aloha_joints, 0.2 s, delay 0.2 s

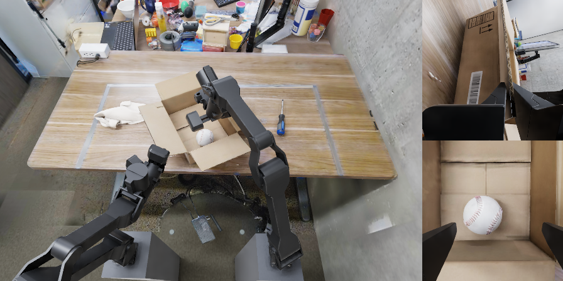R joints 28 125 125 -73 0 0, 429 -22 162, 27 14 -95, 47 -88 0, 86. L joints -25 59 12 31 -10 -77, 308 143 141, 94 -23 -26, 18 -33 93, 3. Camera -83 -30 854, 53 1 -85, 2 -100 0
[-0.429, 1.034, 0.214, 0.547, -0.181, -1.342, 0.03, 0.489, 2.182, 2.178, -1.266, 0.007, -0.001, 1.00]

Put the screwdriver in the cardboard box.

[-0.429, 1.034, 0.214, 0.547, -0.181, -1.342, 0.00, 0.271, 2.048, 1.978, -1.137, 0.024, 0.010, 0.83]
